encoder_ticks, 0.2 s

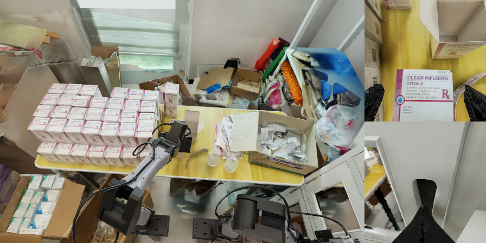R joints -103 88 32 42 -27 -4, -25 -580 152, 23 -95 -22, -97 -22 -3, 0. L joints -22 79 54 -30 -9 -13, 340 46 125, 58 -7 -81, -11 -99 1, 94. Camera -107 10 970, 55 2 -84, 7 -100 2
873,3055,2417,2527,1745,2001,0,1797,2948,2664,1709,1941,1896,94

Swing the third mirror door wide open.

893,3074,2459,2527,1778,2004,0,1797,2961,2622,1752,1944,1907,94
